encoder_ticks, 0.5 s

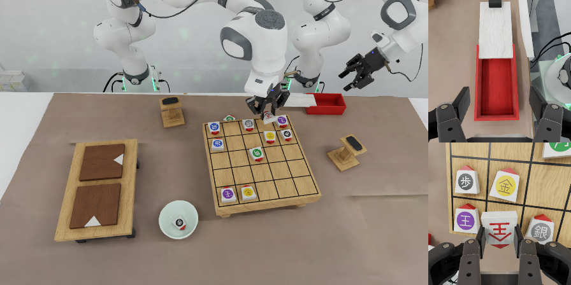R joints 30 22 21 -87 -1 114 38, 435 136 186, -1 17 -99, 24 -96 -16, 36. L joints 13 -48 24 -161 -11 97 124, 221 469 139, -1 -55 -84, -100 2 0, 71. Camera 1052 -54 873, -59 1 -81, 0 100 2
2393,2295,2288,1057,2033,3344,2478,36,2196,1505,2316,222,1922,3154,3459,71

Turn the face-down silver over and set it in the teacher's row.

2274,2162,2328,836,2307,3536,2275,0,2071,1576,2321,247,1750,3170,3425,60
